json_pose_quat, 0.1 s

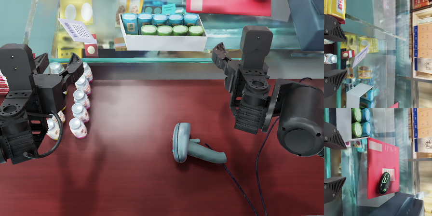R 574 -196 186, 82 -3 -57, -5 -100 -1, 55. L 518 209 230, 82 0 -57, 0 -100 0, 56. Camera 149 2 868, 37 -3 -93, -1 -100 2
{"right": {"position": [0.574, -0.196, 0.186], "rotation": [0.007, 0.886, -0.023, 0.463], "gripper": 0.055}, "left": {"position": [0.518, 0.209, 0.230], "rotation": [0.000, 0.886, 0.002, 0.463], "gripper": 0.056}}

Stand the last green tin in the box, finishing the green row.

{"right": {"position": [0.567, -0.226, 0.171], "rotation": [0.009, 0.886, -0.025, 0.463], "gripper": 0.056}}
